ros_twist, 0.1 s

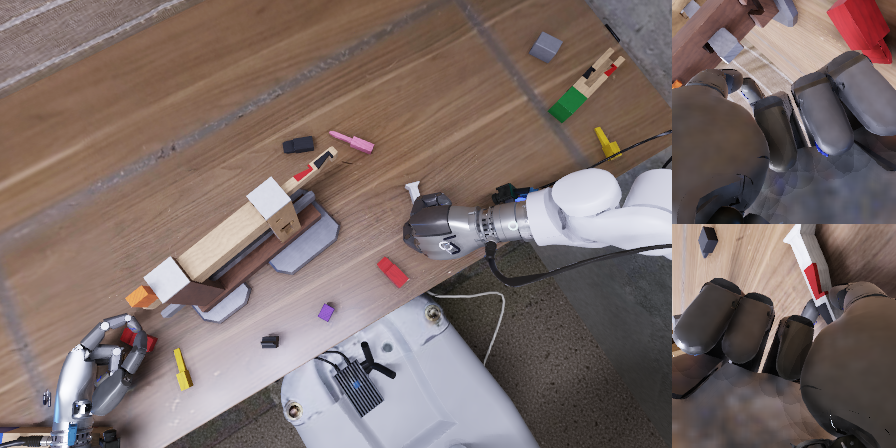R 448 -219 18, 47 -14 -87, -34 -94 -3, 11, tips -19 -154 230, -15 -168 230, -4 -138 138, 19 -142 130, 32 -145 124. L 529 260 104, 9 -97 -24, 97 14 -18, 0, tips -40 160 222, -40 166 222, -18 138 131, 4 142 127, 22 145 123. Camera 386 2 768, 18 -11 -98, -54 -84 0

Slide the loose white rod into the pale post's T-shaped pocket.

right_twist: {linear: {x: -0.009, y: 0.002, z: 0.089}, angular: {x: -0.01, y: 0.03, z: 0.00}}
right_gripper: {position: 0.000}
right_thumb: {thumb_x: 0.000, thumb_y: 0.000, thumb_z: 0.000}
right_index: {index_x: 0.000, index_y: 0.000, index_z: 0.000}
right_middle: {middle_x: 0.000, middle_y: 0.000, middle_z: 0.000}
right_ring: {ring_x: 0.000, ring_y: 0.000, ring_z: 0.000}
right_little: {little_x: 0.000, little_y: 0.000, little_z: 0.000}
left_twist: {linear: {x: 0.000, y: 0.000, z: 0.000}, angular: {x: 0.00, y: 0.00, z: 0.00}}
left_gripper: {position: 0.002}
left_thumb: {thumb_x: 0.000, thumb_y: 0.000, thumb_z: 0.000}
left_index: {index_x: 0.000, index_y: 0.000, index_z: 0.000}
left_middle: {middle_x: 0.000, middle_y: 0.000, middle_z: 0.000}
left_ring: {ring_x: 0.000, ring_y: 0.000, ring_z: 0.000}
left_little: {little_x: 0.000, little_y: 0.000, little_z: 0.000}
